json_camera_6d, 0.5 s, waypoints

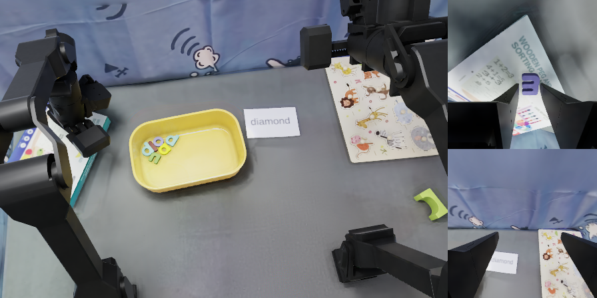R 202 -194 623, -11 -44 89, 99 -15 5, 85. L -320 -27 802, -17 52 84, 68 68 -28, 29. Camera 784, 1 -38 -93
{"right": {"position": [0.202, -0.194, 0.623], "rotation": [-0.113, -0.887, -0.447, 0.988, -0.150, 0.049], "gripper": 0.085}, "left": {"position": [-0.320, -0.027, 0.802], "rotation": [0.715, -0.520, 0.466, 0.677, 0.681, -0.279], "gripper": 0.029}}

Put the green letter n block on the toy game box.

{"right": {"position": [0.202, -0.194, 0.623], "rotation": [-0.114, -0.887, -0.448, 0.987, -0.151, 0.048], "gripper": 0.085}, "left": {"position": [-0.283, -0.038, 0.754], "rotation": [0.663, -0.595, 0.455, 0.736, 0.630, -0.249], "gripper": 0.012}}
